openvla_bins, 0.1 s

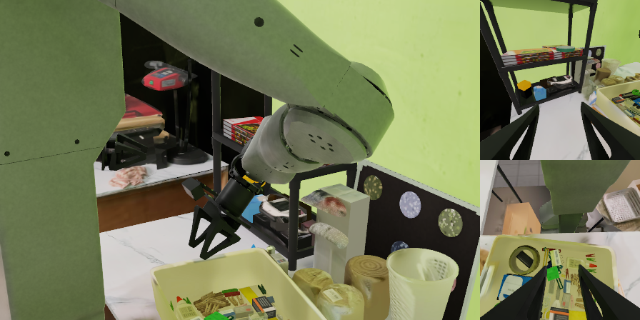R -76 167 1167, -57 82 -2, -47 -31 83, 46. L -238 -17 1487, 99 6 12, 9 33 -94, 58. Camera 743, 0 -94 -34

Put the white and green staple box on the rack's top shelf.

127 146 127 126 122 123 132 128 128 128 128 128 128 163
